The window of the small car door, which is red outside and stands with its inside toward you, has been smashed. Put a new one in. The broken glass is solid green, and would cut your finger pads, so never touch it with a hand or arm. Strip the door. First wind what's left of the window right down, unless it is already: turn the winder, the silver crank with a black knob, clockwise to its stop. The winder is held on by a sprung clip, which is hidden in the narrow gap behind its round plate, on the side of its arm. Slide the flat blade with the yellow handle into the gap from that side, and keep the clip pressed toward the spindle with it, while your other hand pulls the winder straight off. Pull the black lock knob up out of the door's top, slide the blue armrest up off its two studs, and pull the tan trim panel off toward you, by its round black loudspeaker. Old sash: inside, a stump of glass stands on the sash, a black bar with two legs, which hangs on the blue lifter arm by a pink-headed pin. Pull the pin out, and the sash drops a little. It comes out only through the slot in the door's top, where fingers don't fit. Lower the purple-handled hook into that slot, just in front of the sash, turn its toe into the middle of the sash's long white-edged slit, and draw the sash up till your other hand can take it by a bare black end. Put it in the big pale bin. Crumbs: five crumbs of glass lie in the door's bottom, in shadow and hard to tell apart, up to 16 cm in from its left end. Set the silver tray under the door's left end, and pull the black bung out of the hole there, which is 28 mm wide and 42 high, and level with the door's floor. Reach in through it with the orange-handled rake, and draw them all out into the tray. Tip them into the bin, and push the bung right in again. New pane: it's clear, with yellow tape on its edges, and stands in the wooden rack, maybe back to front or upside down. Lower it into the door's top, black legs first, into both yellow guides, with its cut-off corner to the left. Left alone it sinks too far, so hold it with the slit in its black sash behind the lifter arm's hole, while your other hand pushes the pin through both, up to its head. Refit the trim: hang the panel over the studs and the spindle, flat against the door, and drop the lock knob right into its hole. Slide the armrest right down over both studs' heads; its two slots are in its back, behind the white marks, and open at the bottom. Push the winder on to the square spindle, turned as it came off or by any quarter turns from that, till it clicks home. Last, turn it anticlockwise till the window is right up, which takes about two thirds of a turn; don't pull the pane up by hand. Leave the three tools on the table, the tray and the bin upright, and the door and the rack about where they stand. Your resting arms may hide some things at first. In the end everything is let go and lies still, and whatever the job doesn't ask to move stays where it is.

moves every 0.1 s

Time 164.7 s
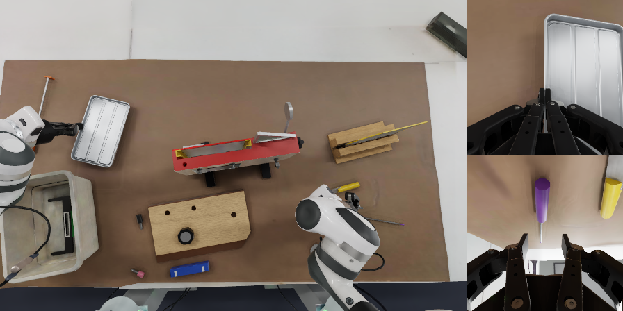C582 R607702229571570491512500599047e599574155 L371707304531588535595476479004e392592187

L501492491
L502496493
L502499495
L502502498
L501502500
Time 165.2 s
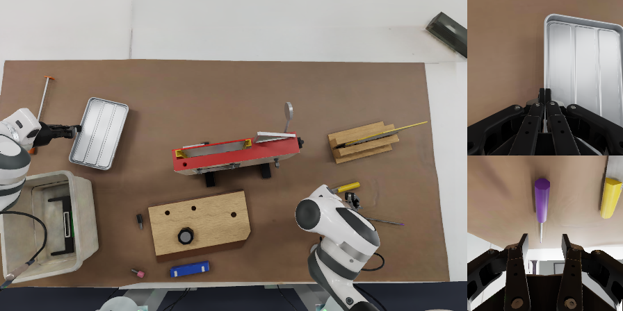C582 R607702229571570491512500599047e599574155 L371705301531589534595475479004e393590185

L500502502
L499501503
L499501503
L498501503
L498501503
L498501503
L499501503
L499501503
L509501496501497500496
L520502490501494500496
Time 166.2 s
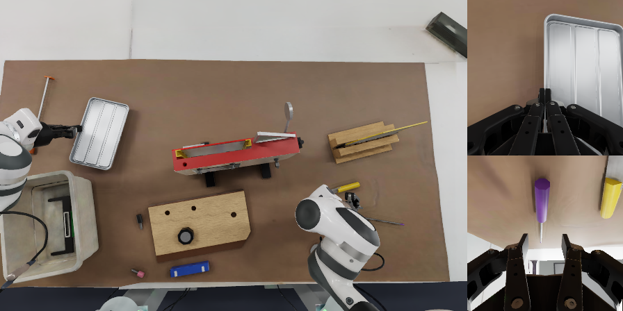C582 R607702229571570491512500599047e599574155 L372706301530589535595476480004e394589184

L536503479502491500496
L549501470502488499496
L557498462503486498496
L558496457503485497496
L556495455503485497496
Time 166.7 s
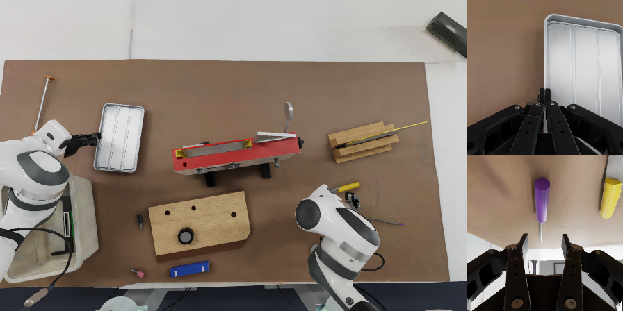C582 R607702229571570491512500599047e599574155 L389708295523588540597477494004e399585178

L553495454502485498496
L551496455502486498496
L551497456502486498496
L548499458502488498496
L544501460502490498496
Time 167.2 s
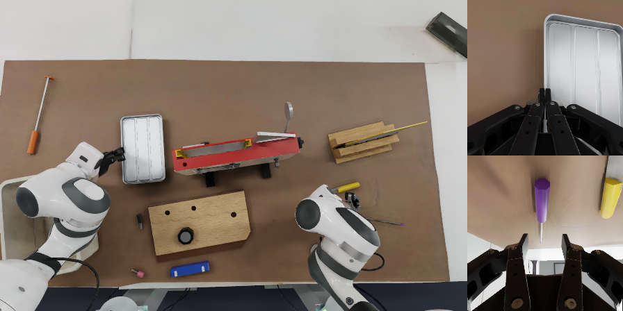C582 R607702229571570491512500599047e599574155 L407709283518587546597476509004e405581170

L540503463501493499496
L536504466501496499496
L532504471
L530504475
L527502483
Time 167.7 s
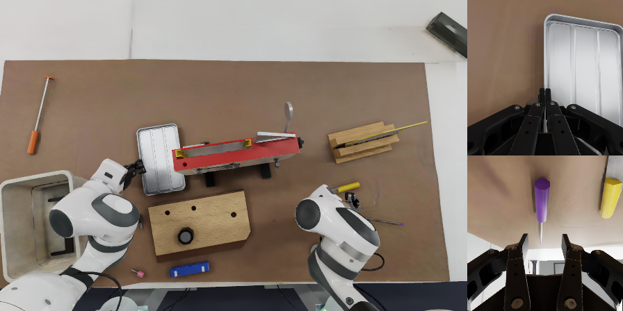C582 R607702229571570491512500599047e599574155 L423711273516587547595473516004e409580167

L526502489
L525502494
L524504498
L521506500
L518508502
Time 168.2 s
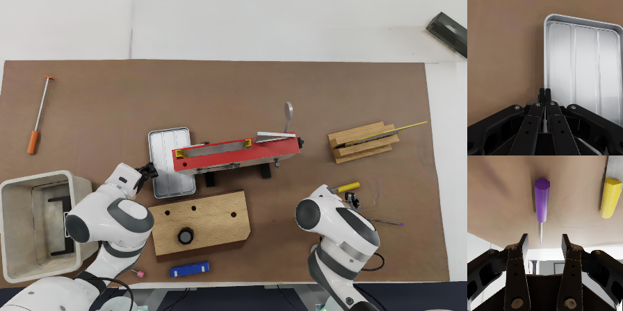C582 R607702229571570491512500599047e599574155 L433711271517586548596474513004e412580167

L512511503
L507514503
L504512503
L502509503
L502506503
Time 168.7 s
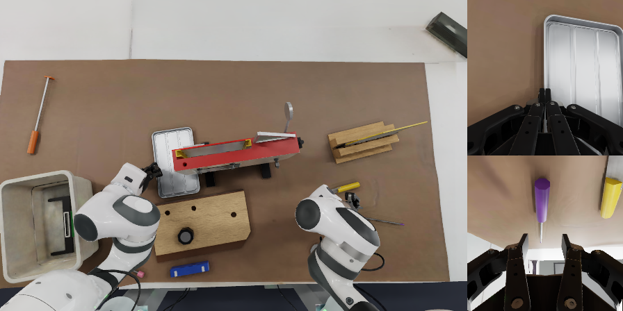C582 R607702229571570491512500599047e599574155 L435713271517586548595473515004e413582170

L501504502
L501504501500501502522
L501504501500501502522
L501504501500501502522
L500504500500501501510
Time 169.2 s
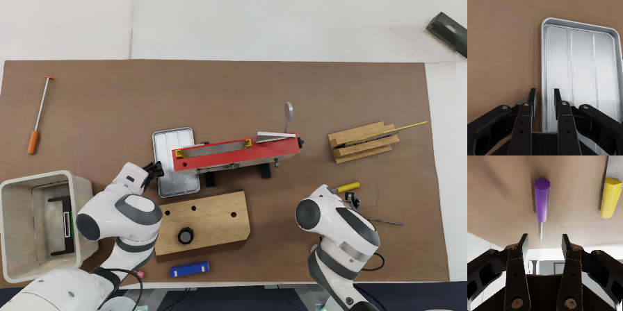C582 R607702229571570491512500599047e599574155 L436714272516586548595474515026e414582170

L499505499
L498503500
L498501501
hold
hold
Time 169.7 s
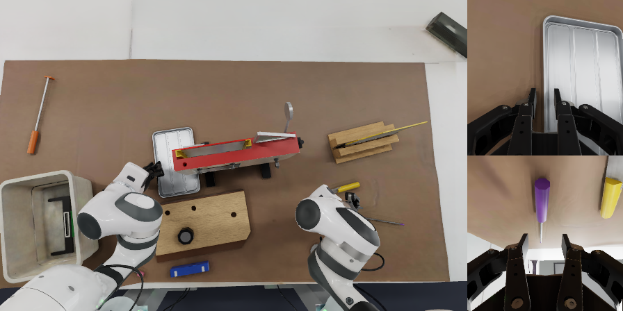C582 R607702229571570491512500599047e599574155 L435715272516586548596474515026e414583172

hold
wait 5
L500492499
L500485500
L500478499
L498474493
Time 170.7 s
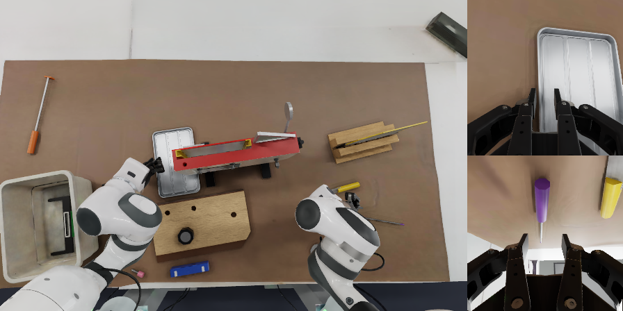C582 R607702229571570491512500599047e599574155 L436711276515586549596476513026e413582170

L499472486497496497500
L502472481494494494500
L505477478489487486522
L506482476485481480522
L509485477480475473521
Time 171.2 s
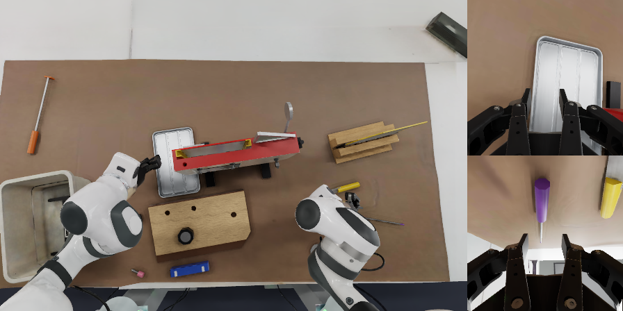C582 R607702229571570491512500599047e599574155 L436703274520587544590466527044e409578162

L512488479477470468508
L514488482474466466500
L515487486472464465500
L515487488469463466500
L515487489468463467500
